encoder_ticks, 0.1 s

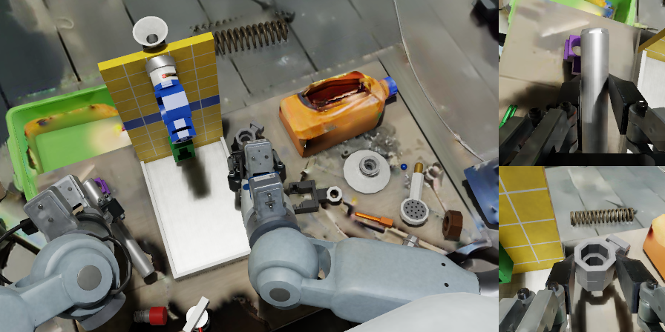R joints -53 61 -25 111 51 -12 72, 492 -130 75, 85 -18 -49, -20 -98 0, 34. L joints -15 -38 80 -120 -125 -13 -59, 473 134 94, 58 -8 -81, 16 -97 21, 22. Camera 100 30 984, 35 -15 -92, -39 -92 0
1450,2739,1765,3312,2630,1915,2864,34,1882,1616,2953,683,628,1901,1380,22

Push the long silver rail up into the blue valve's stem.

1450,2739,1765,3312,2630,1915,2864,0,1898,1644,2985,646,745,1860,1432,0
